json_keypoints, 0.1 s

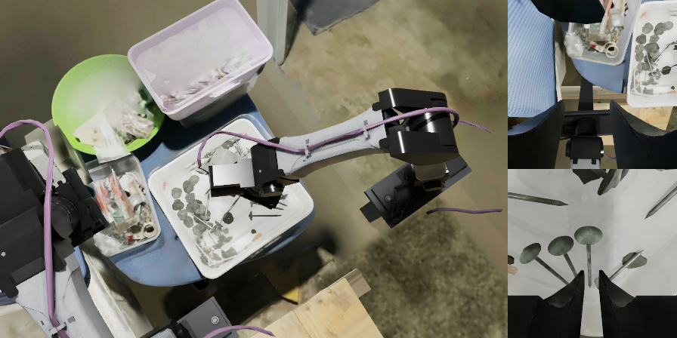R 149 -14 29, 11 5 -99, 55 -83 2, 14. L 245 291 276, 37 -3 -93, -5 -100 2, 45. Camera 15 117 1022, 20 -13 -97, -56 -83 0
{"right": {"points": [136.2, -20.5, 147.8, 139.9, 0.1, 28.4, 158.7, -28.1, 29.0]}, "left": {"points": [201.0, 295.3, 387.1, 243.4, 258.9, 276.1, 246.5, 323.5, 275.0]}}

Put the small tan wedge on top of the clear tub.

{"right": {"points": [141.5, -25.7, 200.6, 149.0, -1.3, 82.1, 167.3, -29.6, 82.2]}, "left": {"points": [180.5, 246.2, 356.1, 218.1, 214.5, 242.0, 215.0, 278.9, 241.3]}}
